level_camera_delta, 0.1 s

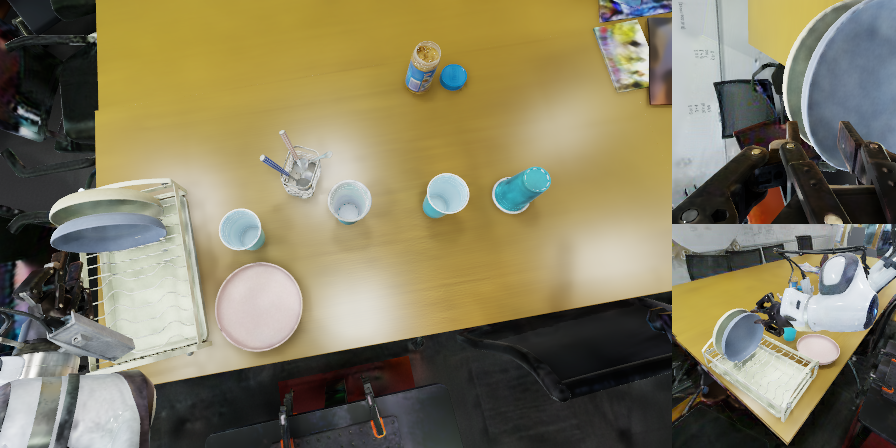R -482 590 62, -23 37 90, 9 93 -35, 34. Camera 864, -2 98 22, 100 2 0

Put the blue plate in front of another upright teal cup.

R501502507502500500501
